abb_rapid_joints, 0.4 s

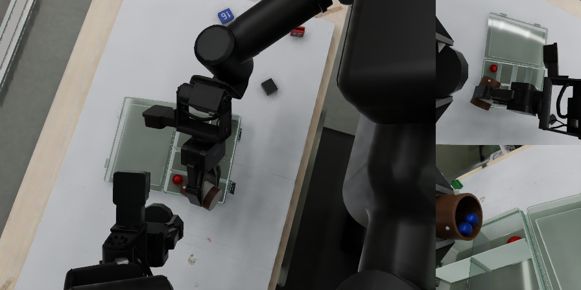R joints -21 -20 57 -77 -128 42 -40, 244 89 79, -20 70 -69, -30 -71 -63, 50. L joints -57 72 -80 -133 44 53 -28, 298 179 222, 0 -42 -91, -97 -21 10, 59. Camera 176 216 1103, 7 -22 -97, -96 -29 0
T_ROB_R: MoveAbsJ [-21.3,-19.9,56.5,-76.8,-127.8,41.7,-40.4], vmax, fine, tool0;
T_ROB_R: g_MoveTo 49.8;
T_ROB_L: MoveAbsJ [-57.2,72.2,-79.7,-132.6,43.6,53.0,-28.4], vmax, fine, tool0;
T_ROB_L: g_MoveTo 59.1;

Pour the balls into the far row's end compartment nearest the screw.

T_ROB_R: MoveAbsJ [-26.4,-16.6,56.8,-64.1,-137.9,49.7,-42.4], vmax, fine, tool0;
T_ROB_R: g_MoveTo 29.6;
T_ROB_L: g_MoveTo 39.7;
